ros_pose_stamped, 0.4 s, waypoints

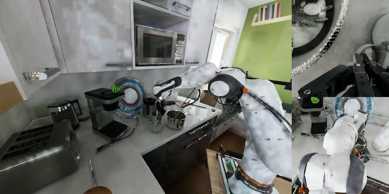R 566 -220 55, -9 21 -97, 48 86 14, 7. Camera 344 536 564, 40 -84 -35, -90 -43 0
pose: {position: {x: 0.5656, y: -0.2203, z: 0.0550}, orientation: {x: -0.244, y: -0.963, z: -0.093, w: 0.071}}
gripper: {position: 0.0065}

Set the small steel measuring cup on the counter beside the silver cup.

pose: {position: {x: 0.5691, y: -0.2245, z: 0.0364}, orientation: {x: -0.238, y: -0.965, z: -0.093, w: 0.057}}
gripper: {position: 0.0005}
